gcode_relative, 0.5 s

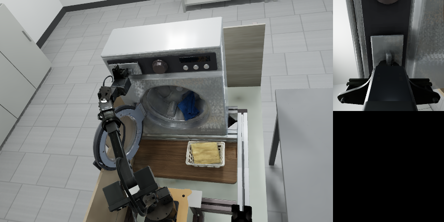R 323 114 427, 98 3 -18, -18 0 -98, 8. Camera -199 -253 927, 57 30 -77, 19 -95 -24

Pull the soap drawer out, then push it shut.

G91 G1 X4.9 Y1.2 Z0.4 A0.4 B0.0 C0.2 S28.2
